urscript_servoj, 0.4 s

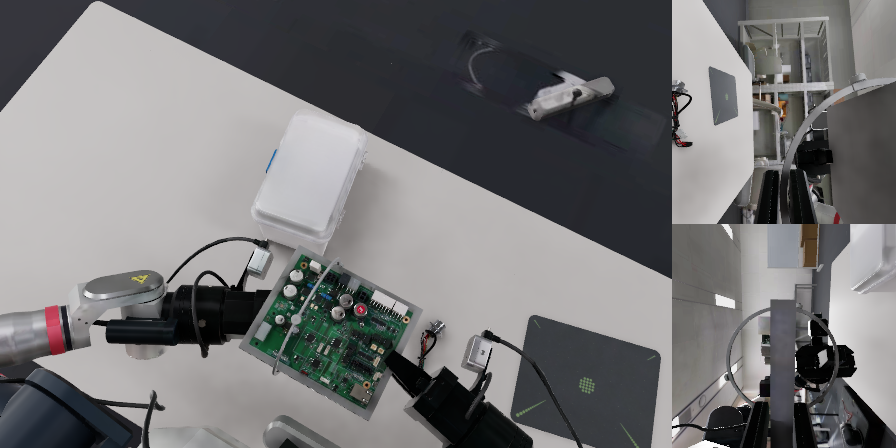R joints -10 -48 8 -127 56 -43 100, 266 -51 328, 21 98 2, 0 2 -100, 15. L joints -4 58 -26 -119 -9 -27 -40, 274 89 246, 46 -89 -1, -3 -2 100, 6. Camera 151 -31 1102, 30 17 -94, 49 -87 0
servoj([-0.1734, -0.8421, 0.1482, -2.2210, 0.9687, -0.7540, 1.7442]) # right
rq_move(210) # right
servoj([-0.0673, 1.0122, -0.4571, -2.0853, -0.1502, -0.4689, -0.7052]) # left
rq_move(239) # left

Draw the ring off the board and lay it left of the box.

rq_move(255) # right
servoj([-0.0236, 1.0512, -0.4085, -2.0599, -0.1235, -0.5385, -0.7113]) # left
rq_move(255) # left
